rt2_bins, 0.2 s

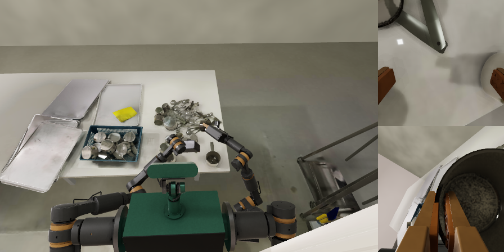R 522 -159 288, 75 63 -20, 28 -57 -78, 3. L 491 -95 62, 22 -40 -89, -17 -91 37, 72. Camera -163 -27 1265, 57 -4 -82, -4 -100 2

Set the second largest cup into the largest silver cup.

0 128 128 128 128 128 128 255 144 149 127 166 98 125 0
